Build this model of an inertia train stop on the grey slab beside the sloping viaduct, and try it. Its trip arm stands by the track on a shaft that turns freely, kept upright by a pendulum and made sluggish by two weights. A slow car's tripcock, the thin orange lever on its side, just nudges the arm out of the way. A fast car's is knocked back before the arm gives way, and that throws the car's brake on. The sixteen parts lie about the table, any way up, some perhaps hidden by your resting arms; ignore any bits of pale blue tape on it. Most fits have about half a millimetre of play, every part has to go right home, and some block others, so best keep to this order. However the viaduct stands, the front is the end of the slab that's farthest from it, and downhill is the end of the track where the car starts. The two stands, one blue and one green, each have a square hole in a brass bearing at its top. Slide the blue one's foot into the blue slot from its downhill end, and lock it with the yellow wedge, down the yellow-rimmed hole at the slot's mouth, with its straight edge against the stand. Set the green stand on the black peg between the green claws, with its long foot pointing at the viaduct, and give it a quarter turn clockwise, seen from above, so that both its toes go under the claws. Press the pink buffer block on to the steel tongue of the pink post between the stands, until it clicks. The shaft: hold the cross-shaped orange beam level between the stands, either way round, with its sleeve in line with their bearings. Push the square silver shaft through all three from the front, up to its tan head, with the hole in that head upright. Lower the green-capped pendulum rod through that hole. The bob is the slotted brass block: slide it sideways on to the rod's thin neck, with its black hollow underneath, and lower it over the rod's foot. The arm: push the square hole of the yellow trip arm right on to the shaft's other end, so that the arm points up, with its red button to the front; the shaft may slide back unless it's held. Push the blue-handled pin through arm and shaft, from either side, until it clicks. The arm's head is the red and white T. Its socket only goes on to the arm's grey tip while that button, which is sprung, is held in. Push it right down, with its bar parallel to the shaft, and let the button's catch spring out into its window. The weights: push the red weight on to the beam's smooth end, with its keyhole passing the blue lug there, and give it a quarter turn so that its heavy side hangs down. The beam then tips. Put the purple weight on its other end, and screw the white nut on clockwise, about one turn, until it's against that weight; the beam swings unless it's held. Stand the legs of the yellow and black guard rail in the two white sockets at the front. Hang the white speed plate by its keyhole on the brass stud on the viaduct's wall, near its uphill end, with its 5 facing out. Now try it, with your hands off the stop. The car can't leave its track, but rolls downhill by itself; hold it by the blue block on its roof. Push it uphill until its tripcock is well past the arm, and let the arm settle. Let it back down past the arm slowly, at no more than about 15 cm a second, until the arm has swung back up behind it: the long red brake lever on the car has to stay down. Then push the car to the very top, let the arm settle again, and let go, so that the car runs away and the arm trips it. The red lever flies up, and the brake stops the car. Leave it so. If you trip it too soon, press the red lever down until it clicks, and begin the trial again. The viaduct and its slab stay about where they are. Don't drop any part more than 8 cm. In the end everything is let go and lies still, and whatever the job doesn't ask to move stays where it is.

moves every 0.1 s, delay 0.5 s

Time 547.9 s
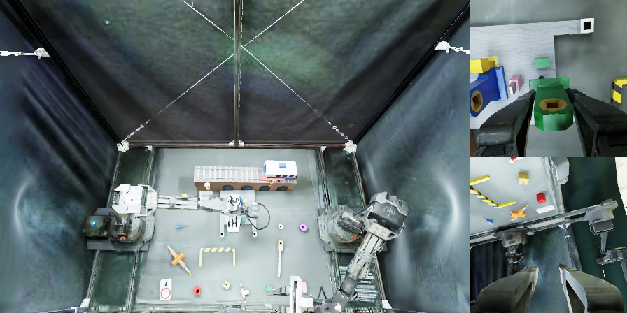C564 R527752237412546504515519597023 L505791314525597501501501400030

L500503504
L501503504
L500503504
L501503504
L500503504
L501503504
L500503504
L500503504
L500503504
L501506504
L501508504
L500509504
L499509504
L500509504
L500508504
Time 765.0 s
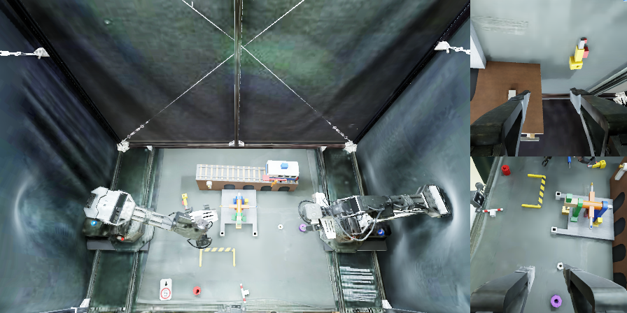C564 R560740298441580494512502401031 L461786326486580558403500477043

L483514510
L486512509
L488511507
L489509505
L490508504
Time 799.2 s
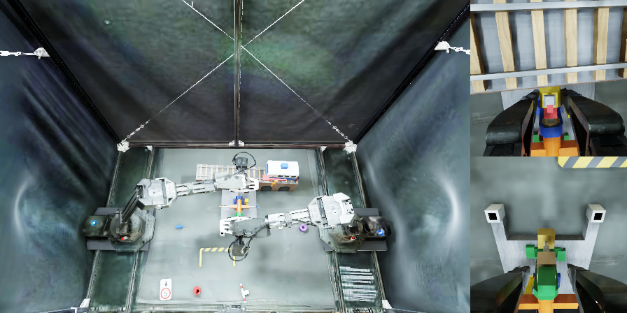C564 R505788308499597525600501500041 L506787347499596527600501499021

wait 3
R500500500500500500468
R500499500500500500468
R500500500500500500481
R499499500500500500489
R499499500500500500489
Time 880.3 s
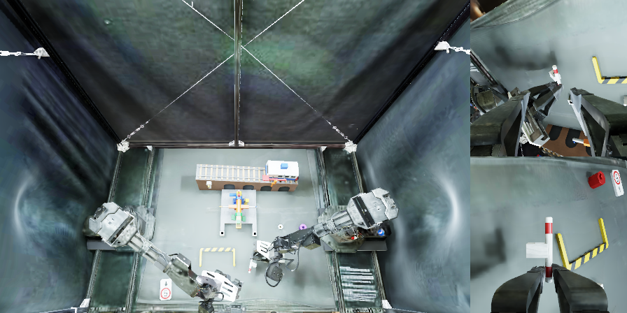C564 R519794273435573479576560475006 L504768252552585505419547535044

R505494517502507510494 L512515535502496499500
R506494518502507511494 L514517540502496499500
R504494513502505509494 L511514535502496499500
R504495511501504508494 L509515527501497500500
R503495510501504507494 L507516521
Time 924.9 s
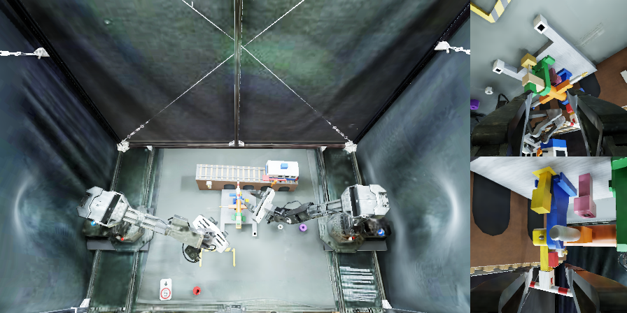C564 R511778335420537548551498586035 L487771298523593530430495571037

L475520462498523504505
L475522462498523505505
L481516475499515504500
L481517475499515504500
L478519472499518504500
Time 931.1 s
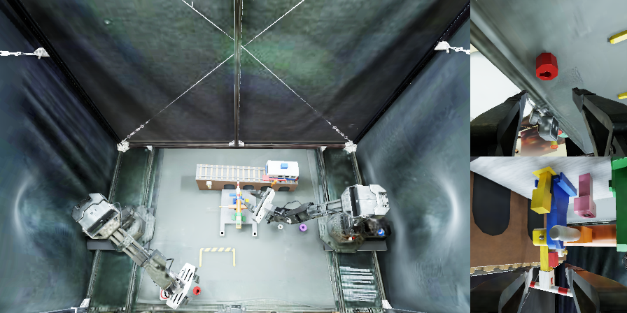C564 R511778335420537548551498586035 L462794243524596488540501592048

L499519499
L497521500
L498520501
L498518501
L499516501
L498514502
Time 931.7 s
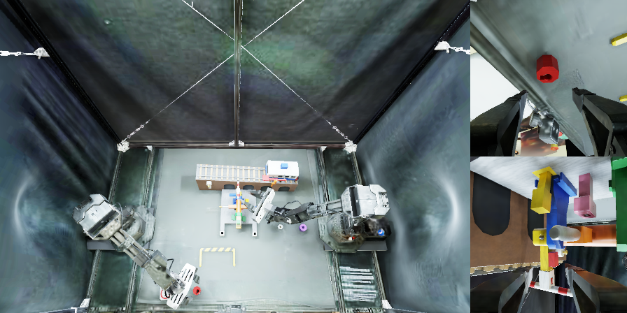C564 R511778335420537548551498586035 L462796243523597488540501592048

L498511502
L498511503
L499511503
L499512503
L499509503
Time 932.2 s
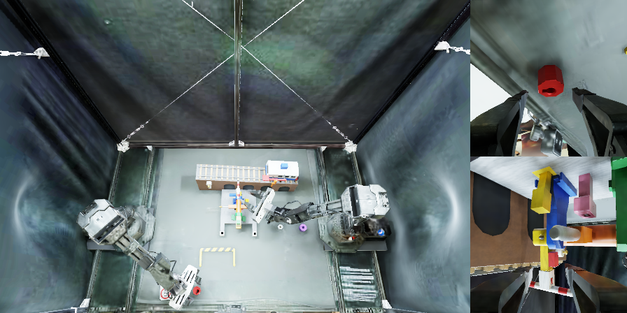C564 R511778335420537548551498586035 L462802242523597488540502592048

L499506504
L498504504
L498503504
L498503505
L498503505
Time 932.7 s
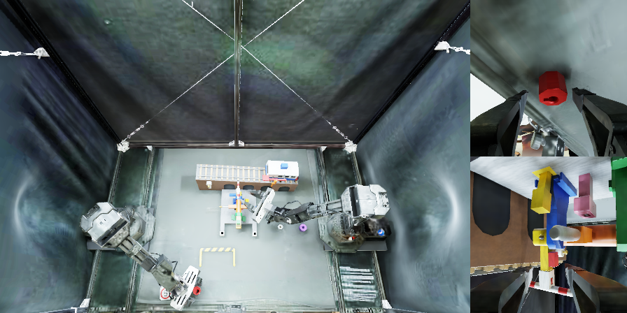C564 R511778335420537548551498586035 L463806241523597488541502591048

L498503504
L497503504
L498503504
L498503505
L498503504
L498503504
L498503505
L498503504
L496504506
L495504507
L496504507
L497502505
L498502505
L498501504
L498501504
L498501504
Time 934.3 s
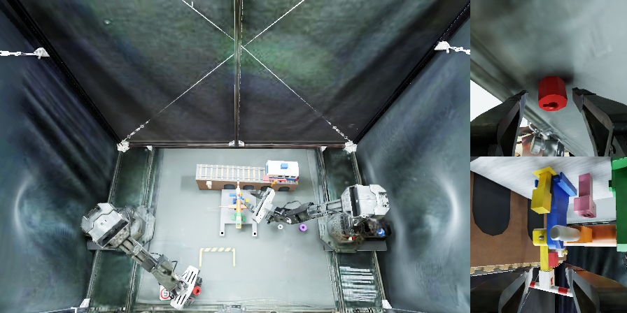C564 R511778335420537548551498586035 L462807242523597488541501591048

L498501504
L498501504
L498501504
L498501504
L498501504
L499500503
L500500503
L500500503
L499500502
L499500502
L499499502
L499500502
L499500502
L499500502
L499500503
L499500502
L499500502
hold
L500498501
L501497501
L501497500
L502496500
L501497499
L501497499
L502496499
L501497500
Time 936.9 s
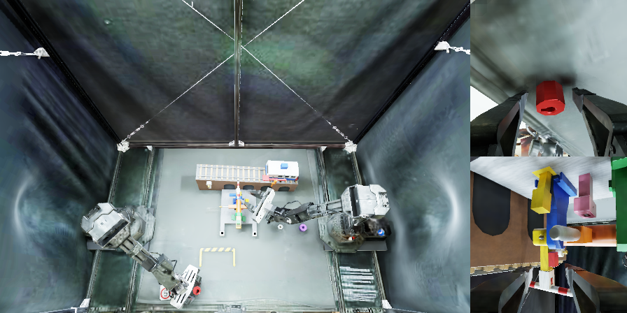C564 R511778335420537548551498586035 L462808243522597489540501592048

L502496499
L502496499
L502496499
L501497500
L502496498
L502496499
L501497500
L501497499
L502496499
L501497499
L502495498
L503494497
L503494497499499499469
L503494497499500499469
L503495497499500499482
L503494496499500499488
L503494497499500499488
L504494496499500499488
L504495496
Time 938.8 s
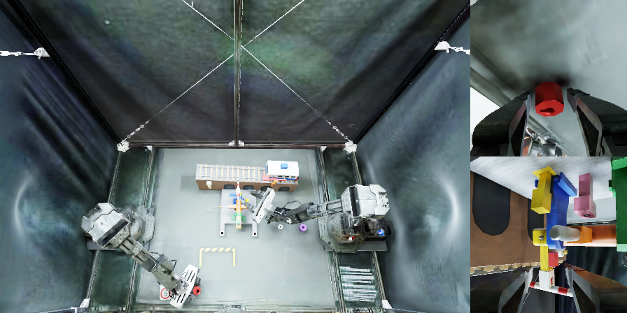C564 R511778335420537548551498586035 L462808243522597490540501592032

L504494496
L503495496
L503495497
L504495496
L503495496
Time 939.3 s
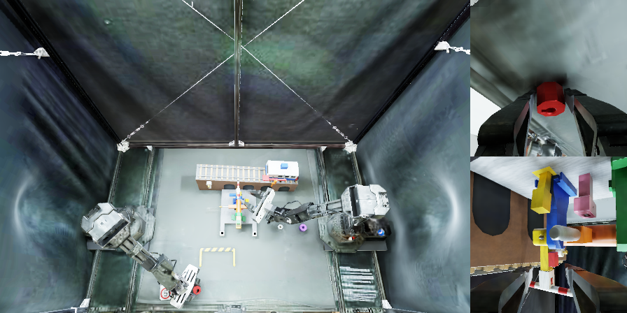C564 R511778335420537548551498586035 L462808243522597490540501592030

L503495496
L504495496
L503495496
L504495496
L504495496
L504495496
L504495496
L503495496
L503496497
L502497498
L501497499
L501497499
L501497499
L501497499
L501497499
L501498499
L501498499
L501498499
L501498499
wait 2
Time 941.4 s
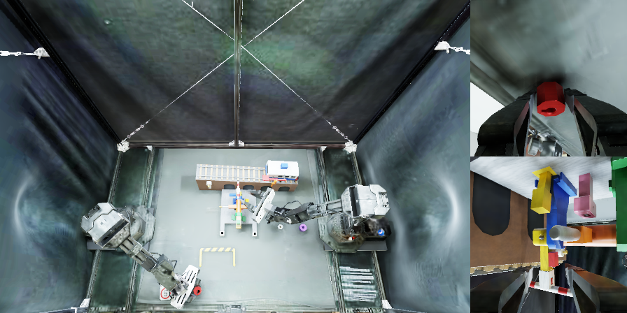C564 R511778335420537548551498586035 L462807242522597489540501592030

R507497494493501499500 L502485502500499498490
R514493489487502499500 L504471504500497497490
R515491487483502499500 L511466511500492494490
R513494488482501499500 L516469519501488492490
R510497491485501499500 L517476520501489493490
R509497493484502499506 L519478523501488491490
R510497494482502499506 L521477525500486489490
R508498496485502500500 L516483520500489492490
R506497496485502501500 L516485522500489492490
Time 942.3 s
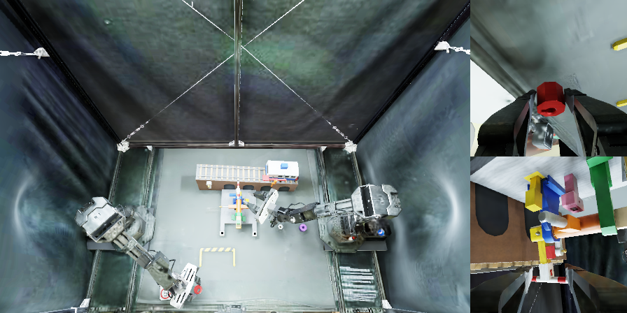C564 R514776331421544543553511584035 L464798245528596491534499594030

R506495495483502501500 L518484526500486490490
R505496497486501501500 L514488521501489492490
R504495496484501502500 L514488523501489492490
R505494495482502502500 L517485525499487490490
R504495497485502502500 L514488521500490492490
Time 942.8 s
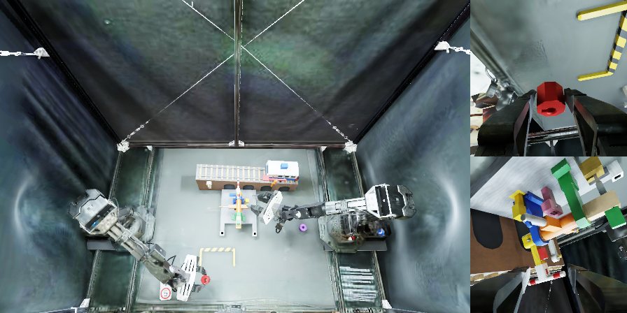C564 R518774327422554532553529579041 L473787253542591497515497599030

R504495496484501502506 L515488522499490491490
R504495494482501503506 L518485524499488489490
R503496497485501502500 L514490520499491492490
R503495496484501503500 L515489521499491492490
R504494494481501504500 L518484522497488489490
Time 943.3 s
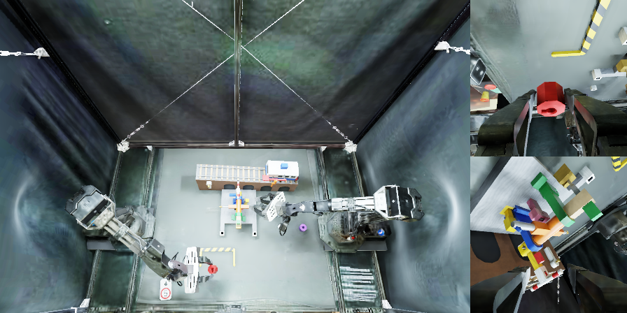C564 R520772324421558520553548570041 L481779262555583504494499600030

R503495496485501504500 L514489518498491491490
R503496495484501504500 L517486519498491490490
R504494494482501505500 L520483522497490488490
R504496496485501503500 L516487518498492490490
R504495496484501504506 L518484518498492489490
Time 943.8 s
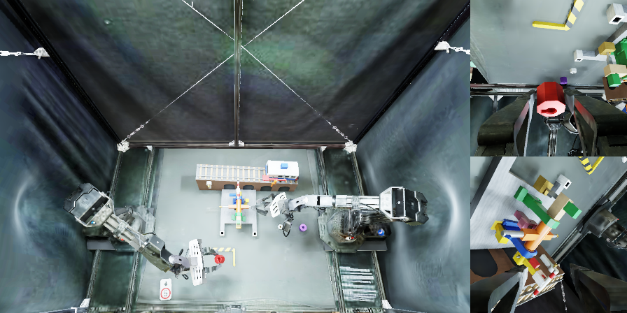C564 R522769322420559508551562559046 L487772269564576511480503598030

R504494494481501505506 L522480520496490487490
R503495495485501504500 L518484516497492490490
R503494496485501505500 L520483518497492489490
R503492495482501507500 L523482519496491487490
R503493497485501506500 L520486516497493490490
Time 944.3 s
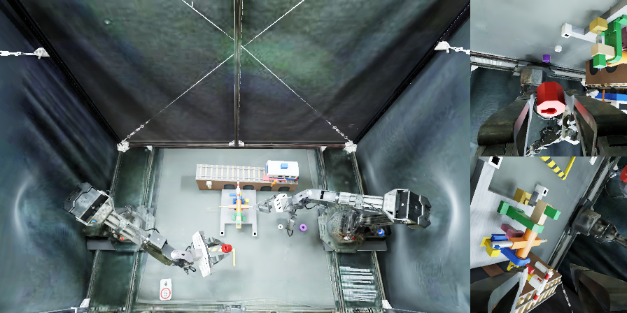C564 R523766320416553494546578543048 L495765279574564519464514592030

R502493497484501506500 L521486518497493490490
R503493495482501507500 L524483519495492487490
R502495497484501505500 L521486516497494489490
R502495498484501506505 L522485518497494489490
R502494496482501507505 L524482519496494487490
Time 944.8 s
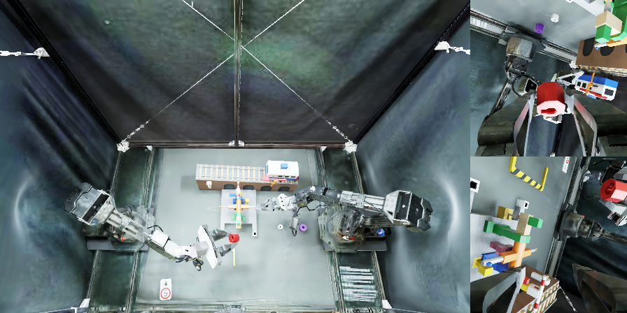C564 R525763317412544483539588525052 L502756287582551526455529585030

R502495498484501506500 L521485517496495489490
R502494499484501506500 L522483519496495488490
R502493499483501507500 L524480519495494486490
R502493499485501507500 L521483518497495488490
R503492498483501508500 L513491511499497494490
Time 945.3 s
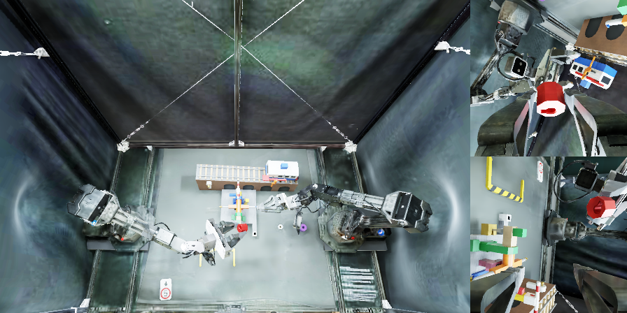C564 R526759315409531474531595507055 L511748295587538532452543577030

R503491497480501509500 L507498504
R503489497478501511506 L504500500
R503488498478501512506 L503501500
R503487498478501512500 L503502500
R503486498478500512500 L503502500
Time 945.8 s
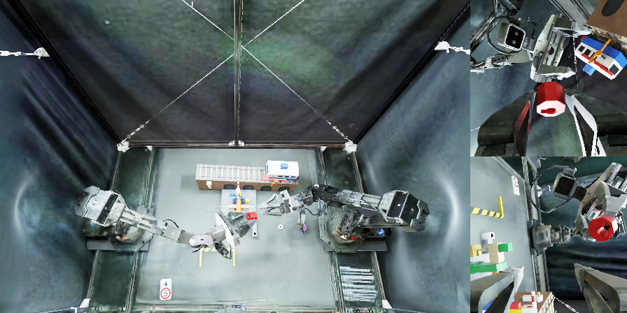C564 R527755313406516469520597487056 L519740303590525537456557569030

R503485496479500513500 L503502500
R502486496480500513500 L503502500
R501492497486500509500 L503502500
R499495498489500506500 L503502500
R498495499491500504500 L503502500
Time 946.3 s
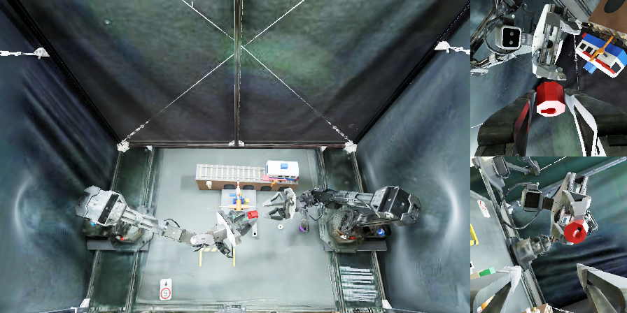C564 R529750311406493467506593463062 L519739304590524537456558569030

R497495497492500504500 L502502500
R497495498492500504500
R496495498492500504500
R496495499492500504500
R497496499494499503500
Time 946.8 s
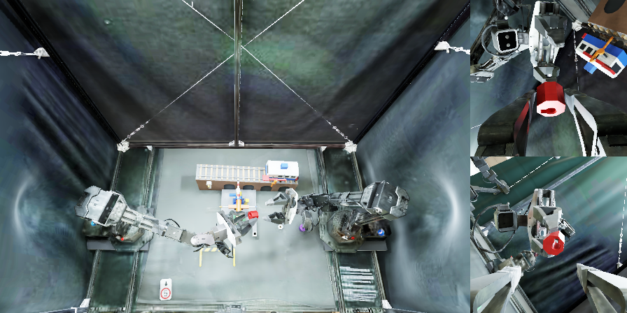C564 R529744309409470471492581442062 L520739304590524537456558569030

R498498501496500502500
R498499503497500501500
R498499503
R498500502
R499501502
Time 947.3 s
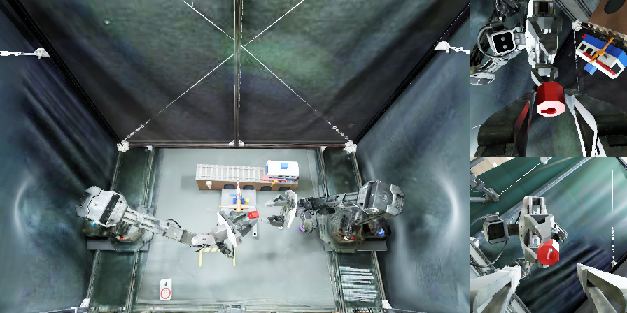C564 R528742307411463473488576436062 L520740304590524538456558569030

R499501502
R499500502
R499500502
R499500502
R499500502
R499500502
R499501502
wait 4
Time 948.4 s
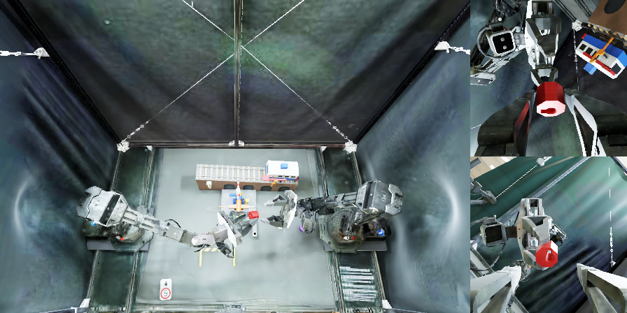C564 R528741307412461473487574434062 L520740304590524538456558569030

hold
R492497498500501502500
R485495496500502502500
R485496494
R487496494
R489496496
R490496496
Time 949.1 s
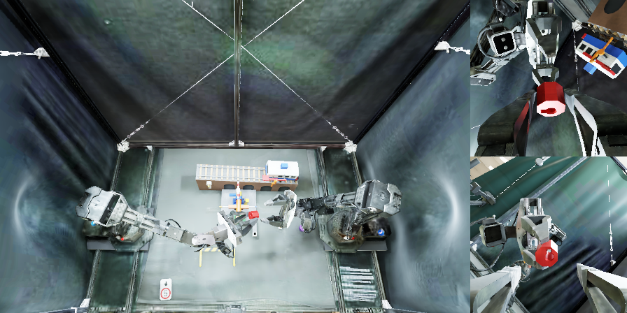C564 R527741308412461474487573433062 L520740304590524538456558569030

R491496497
R494498497
R494497497
R493497497
R492496496
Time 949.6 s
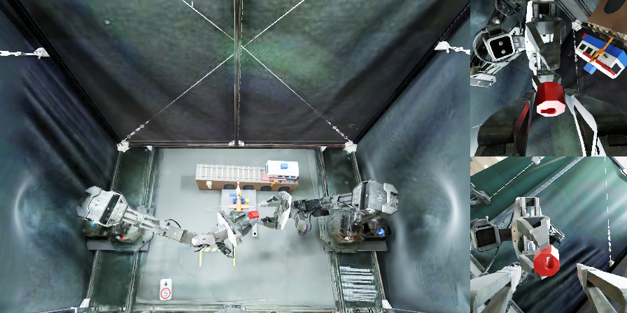C564 R522739306412459476485573433062 L520740304590524538456558569030

R495498497
R498499497
R499499498
hold
hold
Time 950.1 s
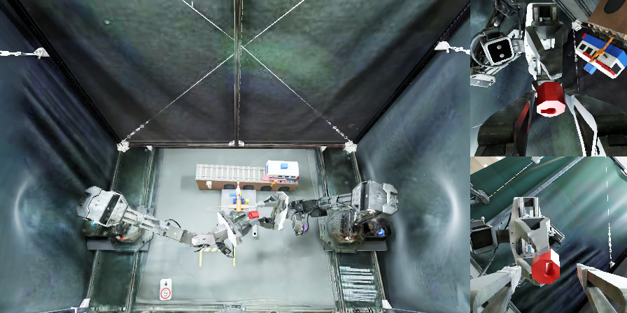C564 R519738305412459476484573433062 L520740304590524538456558569030

hold
hold
hold
hold
hold
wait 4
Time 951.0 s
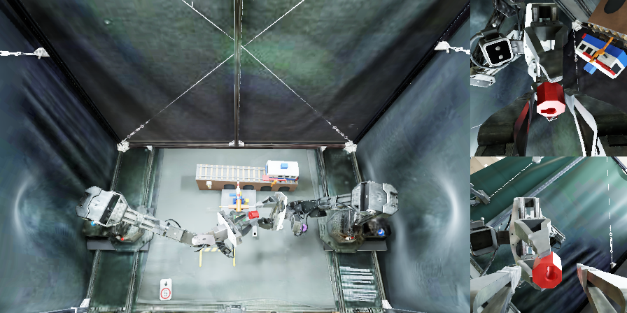C564 R518737305412460475485573434062 L520740304590524538456558569030

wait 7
R500499500500500501460
R500499500500500501460
R500500500500501501469
R500501501500501500487
R500501501500500500488
R500501501500500500488
hold
hold
hold
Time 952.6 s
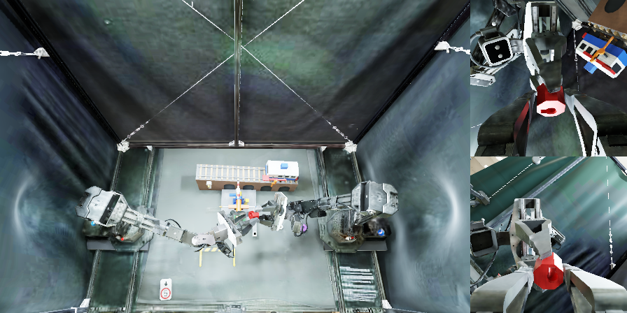C564 R518737304412459475485573434030 L520739304590523538456558569030

hold
hold
hold
L500500500500500500515
L500500500500500500515
L500500500500500500511
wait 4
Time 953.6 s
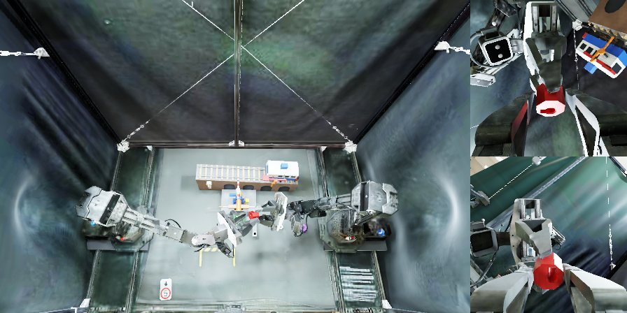C564 R518737304412459475485573434030 L520739304590523538456558569037

L493499498
L487497495
L483496495
L484497493
L486498495
L487499496
L488498497
L489499497
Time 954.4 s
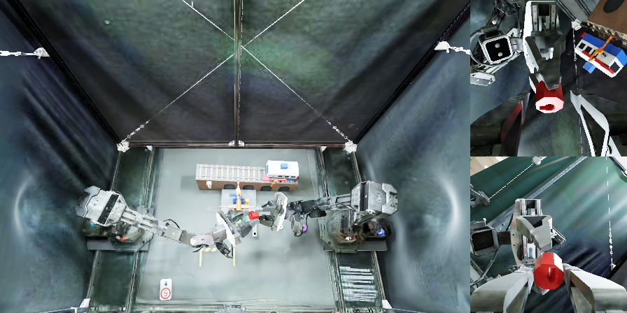C564 R518737304412459475485573434030 L518739303589523538456558568043

L489499496
L491499496
L493501499
L495502500
L496501500
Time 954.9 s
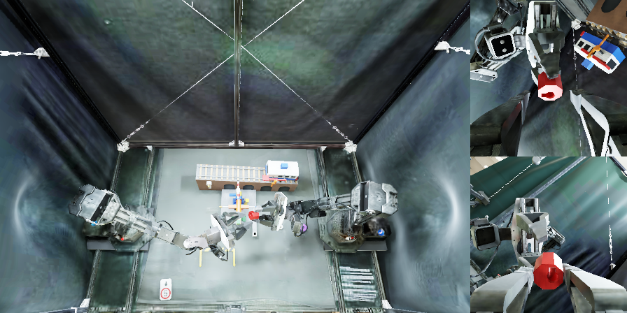C564 R518737304412459475484573434030 L514737301590523538456558568043

L497501500
L497501500
L497501500
L497501500
L497501500
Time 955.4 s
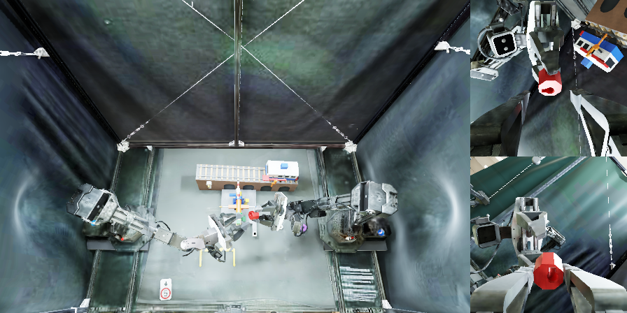C564 R518737304412459475485573434030 L512737300590523538456558568043

L497501499
L498501499
hold
hold
hold
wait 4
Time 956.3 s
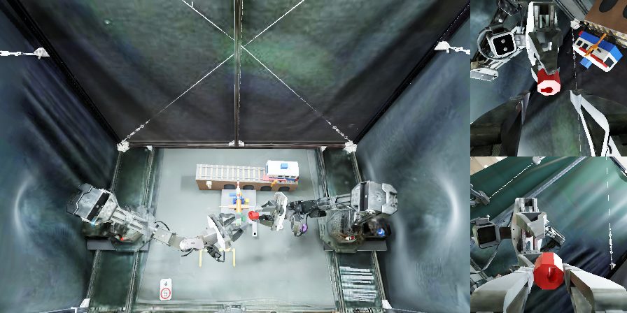C564 R518737304412459475485573434030 L511737300590523538456558569043

R501512504495500495490 L494506500505502504500
R502524508490500491490 L488510499510503508500
R506534511485500487490 L492518503513505512500
R509538512484500485490 L498524507514505514500
R511540513484501484490 L503527512515506515500
R513541513484502484490 L506530518515505515500
R515542513483502484490 L507534519515505515500
R517543513483502485490 L507536520515506516500
R518542514483502485490 L506537520515507516500
R519541512482502486490 L505537521514507516500
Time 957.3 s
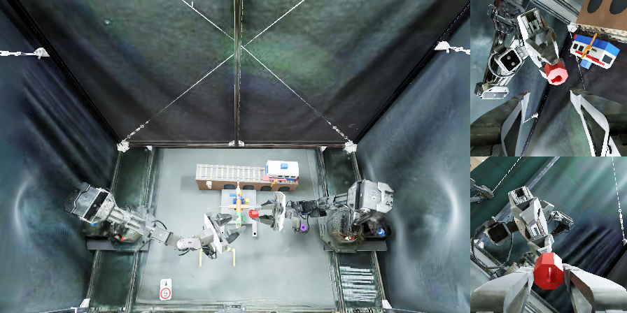C564 R519747308407468481494563422030 L508743300588530536455537581043

R520540511481503487490 L504537520513507516500
R519538511482503489490 L502536520513508516500
R514526506488502492490 L501527515508505511500
R513522505488501494490 L500524514507504510500
R513521504488501494490 L499524513508505510500
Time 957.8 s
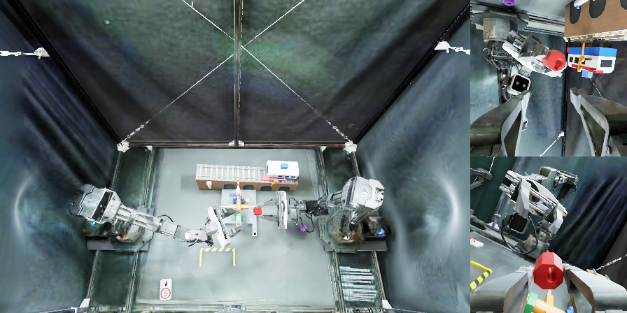C564 R524764315402486490504542409030 L511755306584541535460506591043

R513520504488502494490 L498524513507505510500
R511515502491501496490 L499519511505503507500
R507512500492501497490 L499513509502501504500
R504511500492501498490 L499509506
R503511500492501498490 L499507506
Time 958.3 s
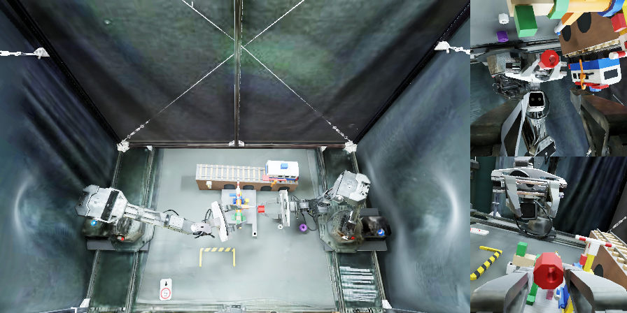C564 R529777320400497495504522403030 L511766312580550534471483594043

R502509501493501498490 L499507506
R502508502494501498490 L499507506
R501508503494501499490 L500506506
R501508503494501499490 L500506506
R501504501496500499490 L499506506
